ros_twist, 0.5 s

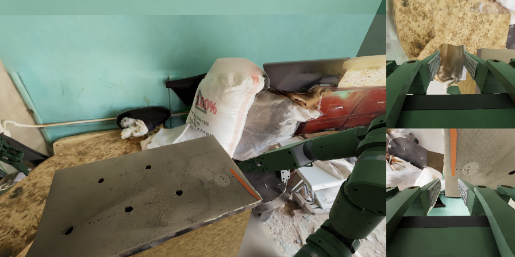R 507 -167 554, 61 28 -74, -43 90 0, 38. L 496 541 517, 23 1 -97, 35 -93 7, 45. Base. Camera 106 -2 942, 83 0 -55, 0 -100 0

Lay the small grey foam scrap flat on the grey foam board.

right_twist: {linear: {x: 0.000, y: 0.000, z: 0.000}, angular: {x: 0.00, y: 0.00, z: 0.00}}
right_gripper: {position: 0.037}
left_twist: {linear: {x: 0.001, y: -0.234, z: 0.068}, angular: {x: 0.08, y: 0.01, z: -0.28}}
left_gripper: {position: 0.025}
cmd_vel: {linear: {x: 0.000, y: 0.000}, angular: {z: 0.000}}
